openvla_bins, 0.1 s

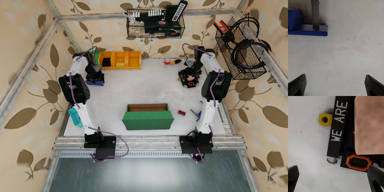R 337 -146 914, -12 40 91, 94 -25 23, 80. L -341 -105 909, 11 49 86, 99 0 -12, 71. Camera 840, -4 -48 -87

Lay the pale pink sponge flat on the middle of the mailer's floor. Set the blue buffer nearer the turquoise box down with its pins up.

132 125 133 130 129 126 221 122 124 131 130 128 129 200
